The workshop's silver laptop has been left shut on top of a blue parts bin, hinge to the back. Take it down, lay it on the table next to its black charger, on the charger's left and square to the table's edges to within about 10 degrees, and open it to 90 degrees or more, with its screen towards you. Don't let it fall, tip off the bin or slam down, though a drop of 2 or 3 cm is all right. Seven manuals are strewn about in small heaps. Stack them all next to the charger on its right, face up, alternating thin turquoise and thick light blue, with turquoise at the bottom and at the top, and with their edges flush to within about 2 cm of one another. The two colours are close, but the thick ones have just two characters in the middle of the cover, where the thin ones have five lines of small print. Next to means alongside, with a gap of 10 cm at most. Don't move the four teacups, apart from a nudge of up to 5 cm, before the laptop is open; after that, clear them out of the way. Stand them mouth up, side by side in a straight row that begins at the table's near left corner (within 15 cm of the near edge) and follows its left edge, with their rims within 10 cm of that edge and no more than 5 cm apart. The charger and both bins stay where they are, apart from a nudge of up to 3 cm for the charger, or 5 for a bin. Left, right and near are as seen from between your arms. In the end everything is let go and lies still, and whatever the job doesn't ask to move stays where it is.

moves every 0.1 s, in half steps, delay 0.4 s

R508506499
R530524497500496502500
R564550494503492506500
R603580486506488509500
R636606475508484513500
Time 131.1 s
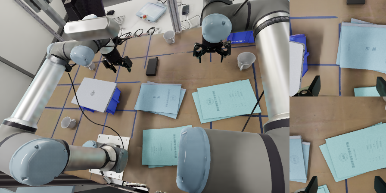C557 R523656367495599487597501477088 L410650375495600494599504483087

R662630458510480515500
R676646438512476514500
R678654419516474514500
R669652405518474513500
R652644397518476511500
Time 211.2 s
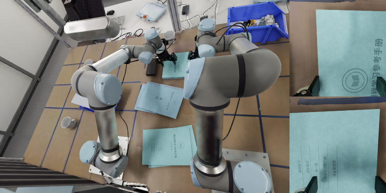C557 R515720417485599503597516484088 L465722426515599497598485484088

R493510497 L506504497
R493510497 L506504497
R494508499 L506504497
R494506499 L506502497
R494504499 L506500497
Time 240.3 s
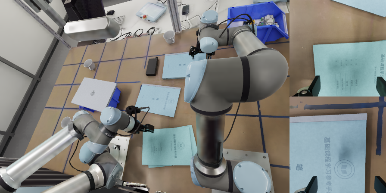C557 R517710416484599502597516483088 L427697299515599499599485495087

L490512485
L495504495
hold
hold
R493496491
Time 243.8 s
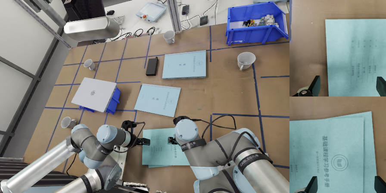C557 R475705284485599501599516496088 L419706286515599499599485496087

hold
R500510502 L500512500
R501522504 L500524500
R500534502 L500536498
R500538502 L500542498
R502544502500498500500 L500546498
R502546502 L502548498500498500500
R502546502 L502548498
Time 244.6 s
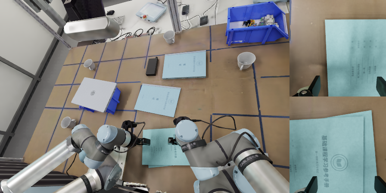C557 R475707284485599501599515496088 L419707286516599500599484496087

R502546500 L502546498
R502542500 L500544498
R502540500 L500542498
R502532500 L498534498
R500528500 L498530498
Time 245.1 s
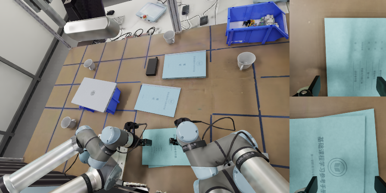C557 R476713284485599501599515497088 L420714286516599500599484497087

R500526500 L498528498
R500526500 L498526498
R500520500 L498522498
R500520500 L498520498
R500518500 L498520498
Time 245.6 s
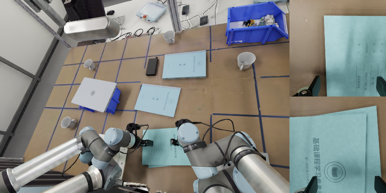C557 R476719284485599501599515497088 L420719286516599500599484497087

R500516500 L498516498
R500514498 L500516500
R500514498 L500516500
R500510498 L500512500
R498510498 L500512498
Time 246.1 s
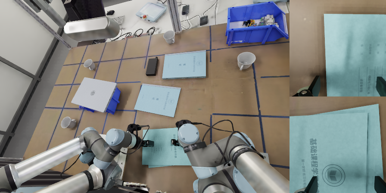C557 R476722285485599501599515497088 L420722286516599500599484497087

R496510499 L502510498
R496510499 L502510498
R496510499 L502510498
R496508499 L502508498
R496506499 L502508498
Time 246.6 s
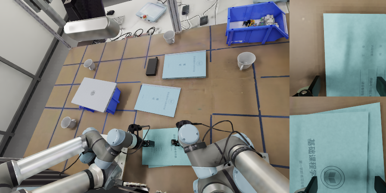C557 R476724284485599501599515497088 L420724286516599500599484497087

R496506499 L502508500
R496504499 L502506500
R496504499 L502506500
R494502499 L504504497
R496502501 L504504497
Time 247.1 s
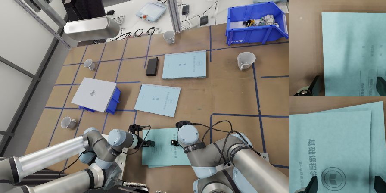C557 R475725284485599501599515497088 L421725286516599500599484497087

R494502501 L506502499
R492500501 L506502499
R492500503 L506500501
R492498501 L506500501
R492498503 L506500501
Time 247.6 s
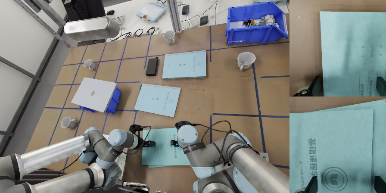C557 R475725284485599500599515497088 L421726286516599500599484497087

R492498501 L506500499
R494498503 L506500499
R494500501 L506500499
R496500503 L504500499
R496500503
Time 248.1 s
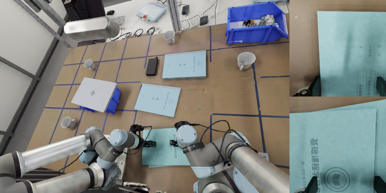C557 R474726284485599500599515497088 L422726286516599500599484497087

hold
hold
hold
hold
hold
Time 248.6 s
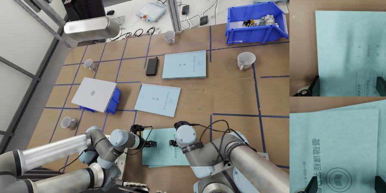C557 R473726284485599500599515497088 L423726286516599500599484497087

hold
R498498500
R496498501 L502498502
R496494501 L502496502
R496492501 L502494502
R496484503 L504486501
R496476503 L504476501
R496458503 L504460501
R496444503 L504444499
R496432503 L504432499
R496424501 L502424500
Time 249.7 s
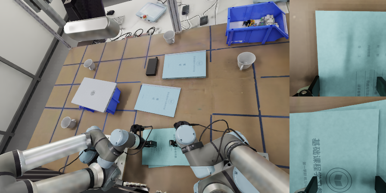C557 R473725284485599500599515497088 L423726286515599500599485497088

R496430501 L502430500
R496438501 L502438502
R496456501 L502456502
R496472501 L504472501
R496484501 L504484499
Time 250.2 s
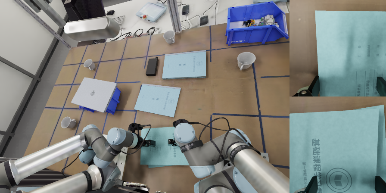C557 R473717284485599500599515497088 L423718286515599500599485497088

R496490501 L504490499
R496494501 L504494499
R496494501 L504496501
R496496501 L502496502
R496496501 L502496502
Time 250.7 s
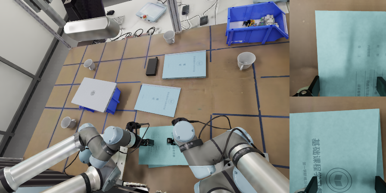C557 R473712284485599500599515497088 L423712286515599500599485497088

R500496512 L506496513
R504496524 L510498525
R505496530 L513498528
R508498535 L514498536
R508498539 L514498540
R509498543 L517498544
R511498545 L517498546
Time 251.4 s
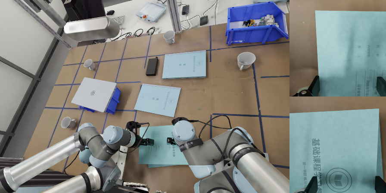C557 R473711285485599500599515497088 L423712287515599500599485497088

R511498547 L518498548500502498500
R511498547500502502500 L518498550
R509498543 L517498546
R509498543 L517500546
R509498543 L517500546
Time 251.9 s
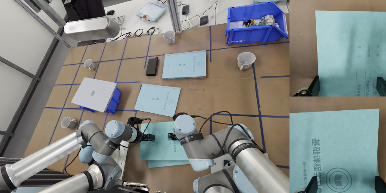C557 R475711291485599500599515497088 L425712293515599500599485497088

R509498545 L517500546
R509498547 L518498548
R509498547 L518498548500502498500
R509498547 L518498550
R511498547500502502500 L518498550
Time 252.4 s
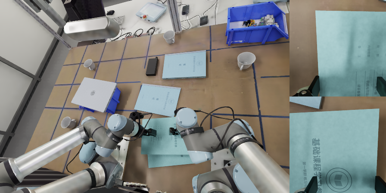C557 R477711297485599500599515496088 L427712299515599499599485496088

R508498541 L517498544
R508498541 L517498544
R509500543 L517498544500502500500
R509500545 L517498546
R509500547 L518498548
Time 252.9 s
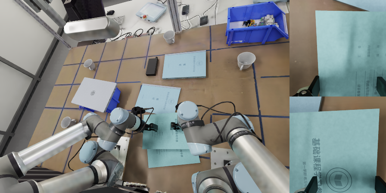C557 R479711304485599500599515496088 L429712306515599499599485496088

R509498547 L518498550
R509498547500502502500 L518498550502502498500
R509498547 L518498550
R508498541 L515498544
R508498541 L517498544
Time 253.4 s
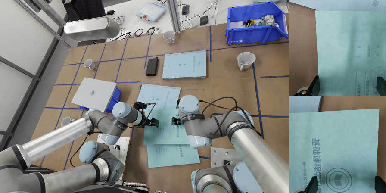C557 R481712310485599500599515495088 L431712313515599499599485495088

R509498543 L517500544
R509498545 L517500546500502498500
R509498545 L518500548
R509498547 L518498548
R509498547500502502500 L518498548
